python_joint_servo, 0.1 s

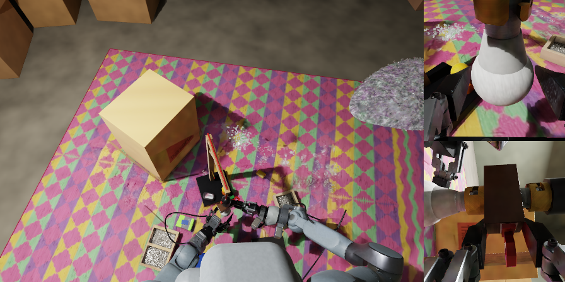R joints -41 40 -41 80 -65 24 46, 379 -27 276, 32 95 0, 0 0 100, 36. L joints 82 -66 1 -94 -6 -7 6, 374 -8 180, 73 -61 -33, -64 -76 -1, 64. Camera 42 43 1476, 48 0 -88, -3 -100 -2
right.servo_j([-0.722, 0.705, -0.720, 1.399, -1.137, 0.412, 0.798])
right.gripper.move(0.036)
left.servo_j([1.428, -1.153, 0.011, -1.639, -0.113, -0.119, 0.097])
left.gripper.move(0.064)

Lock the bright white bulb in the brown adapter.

right.gripper.move(0.000)
left.servo_j([1.434, -1.153, 0.009, -1.643, -0.113, -0.123, 0.093])
left.gripper.move(0.065)
